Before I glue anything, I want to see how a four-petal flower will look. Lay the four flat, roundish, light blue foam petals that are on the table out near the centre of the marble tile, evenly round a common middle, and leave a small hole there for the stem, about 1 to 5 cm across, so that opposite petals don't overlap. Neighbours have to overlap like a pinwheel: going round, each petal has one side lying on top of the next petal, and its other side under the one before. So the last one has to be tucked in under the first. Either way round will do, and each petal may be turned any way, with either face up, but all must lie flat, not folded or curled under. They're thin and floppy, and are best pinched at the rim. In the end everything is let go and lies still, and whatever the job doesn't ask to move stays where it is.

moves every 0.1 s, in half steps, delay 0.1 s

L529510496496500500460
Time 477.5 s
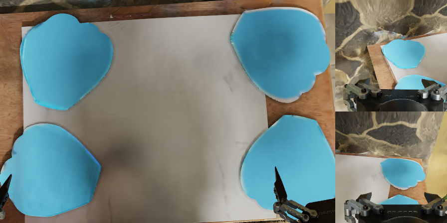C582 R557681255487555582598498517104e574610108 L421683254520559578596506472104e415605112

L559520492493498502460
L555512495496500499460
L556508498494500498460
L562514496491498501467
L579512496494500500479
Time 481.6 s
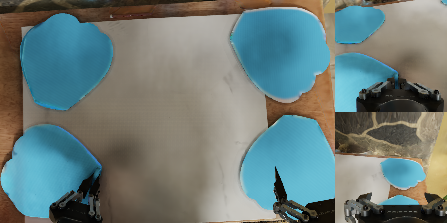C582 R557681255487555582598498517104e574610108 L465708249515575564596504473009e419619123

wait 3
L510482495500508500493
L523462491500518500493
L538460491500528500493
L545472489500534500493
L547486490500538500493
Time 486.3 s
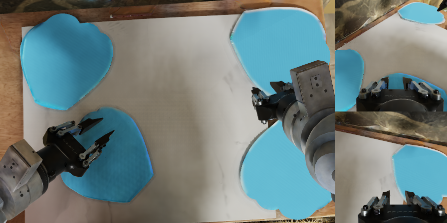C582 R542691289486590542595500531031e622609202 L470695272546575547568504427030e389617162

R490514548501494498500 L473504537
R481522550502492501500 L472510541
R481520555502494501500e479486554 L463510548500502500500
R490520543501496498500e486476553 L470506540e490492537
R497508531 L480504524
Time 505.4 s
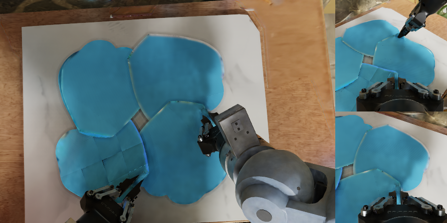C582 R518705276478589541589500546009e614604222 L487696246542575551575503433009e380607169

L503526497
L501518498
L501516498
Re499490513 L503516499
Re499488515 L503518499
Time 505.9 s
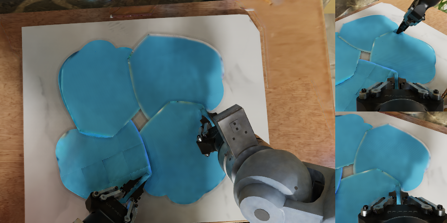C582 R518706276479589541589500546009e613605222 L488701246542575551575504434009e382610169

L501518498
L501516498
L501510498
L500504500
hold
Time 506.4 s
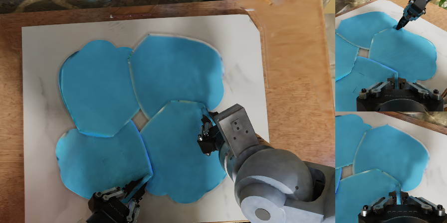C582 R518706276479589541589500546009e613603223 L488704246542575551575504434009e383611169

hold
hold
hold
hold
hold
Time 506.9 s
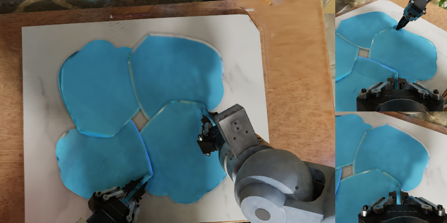C582 R518706276479589541589500546009e613603224 L488704246542575551575504434009e383611169

hold
hold
R500500500500500500514 L501500498500500500514
R500500500500500500512 L501500498500500500512
R500500500500500500509 L500500500500500500509
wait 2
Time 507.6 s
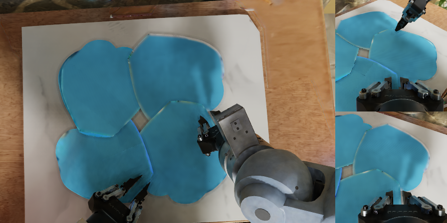C582 R518706276479589541589500546019e613603224 L488704246542575551575504433019e383611169

hold
hold
R510466497500500500540 L491466496500500500540
R519432494500500500540 L479432494500500500540
R549414489502498501540 L451414488500500500540
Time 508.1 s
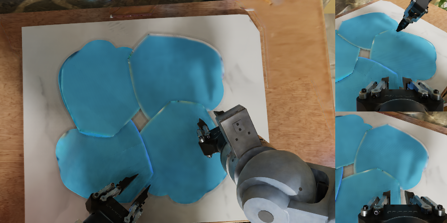C582 R520702275479589541589500546038e616601222 L487701245542575551575504433038e380607169

R570418479502498501522 L429418479500500500523
R575432477500500500511 L425432478502500501511
R557440479 L438442478
R530464490 L467468485
R508488497 L491488495
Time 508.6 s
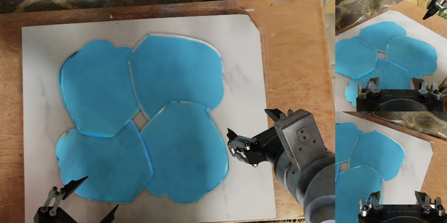C582 R535686272479589541589500546070e629587213 L471684241541575552575505434069e368584170

R496498499
hold
hold
hold
hold
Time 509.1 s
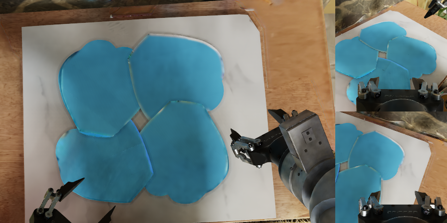C582 R536685271479589541589500546070e630586212 L471683241542575551575504433069e367581171

hold
hold
hold
hold
hold
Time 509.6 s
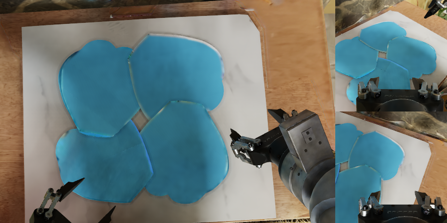C582 R536685271479589541589500546070e630586212 L471683241542575551575504434069e367581171

hold
hold
hold
hold
hold
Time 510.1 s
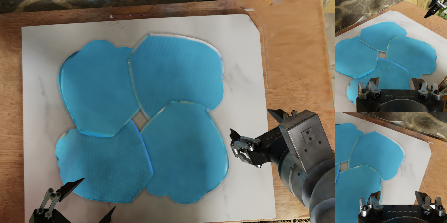C582 R536685271479589541589500546070e630586212 L471683241542575551575504434069e367581171

done
